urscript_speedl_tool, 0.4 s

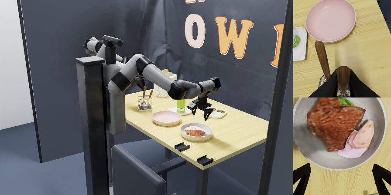R 321 722 1647, -5 100 6, -66 -8 75, 89. L -15 669 2003, 37 73 -57, -89 12 -43, 15. Base. Camera 843, 0 34 94, 100 0 0

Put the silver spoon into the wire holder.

speedl(in_tool([-0.009, -0.010, 0.010, 0.01, -0.01, 0.01]), a=5) # right
rq_move(30) # right
speedl(in_tool([-0.003, 0.001, 0.001, 0.00, -0.01, 0.01]), a=5) # left
rq_move(158) # left
set_base([0.000, 0.000, 0.000])
